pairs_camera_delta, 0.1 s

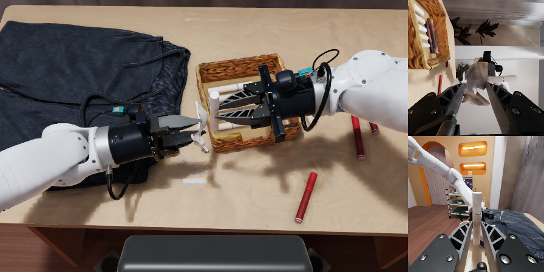R 29 -41 748, -98 17 4, -13 -87 48, 14. L -9 -10 789, 98 -19 -4, -13 -47 -87, 38. Camera 851, -1 -48 -88

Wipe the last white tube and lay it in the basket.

R: grip=-14 | L: position x=+0 y=-18 z=-33 rotation rx=+0.4 ry=+0.9 rz=-0.2 grip=-38
